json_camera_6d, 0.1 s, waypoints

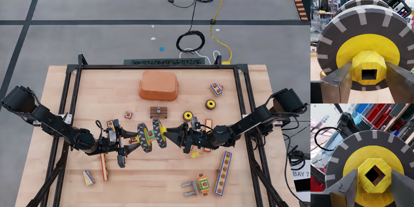R 44 110 821, -98 -21 0, 6 -25 97, 34. L -65 138 833, 98 -17 10, 19 84 -51, 34. Camera 1021, -1 -41 -91
{"right": {"position": [0.044, 0.110, 0.821], "rotation": [0.203, -0.945, -0.258, 0.058, -0.251, 0.966], "gripper": 0.034}, "left": {"position": [-0.065, 0.138, 0.833], "rotation": [-0.005, -0.518, -0.855, 0.193, 0.839, -0.509], "gripper": 0.034}}

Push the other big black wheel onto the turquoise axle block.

{"right": {"position": [0.040, 0.112, 0.822], "rotation": [0.209, -0.941, -0.266, 0.052, -0.261, 0.964], "gripper": 0.000}, "left": {"position": [-0.065, 0.138, 0.834], "rotation": [0.001, -0.514, -0.858, 0.195, 0.841, -0.504], "gripper": 0.000}}
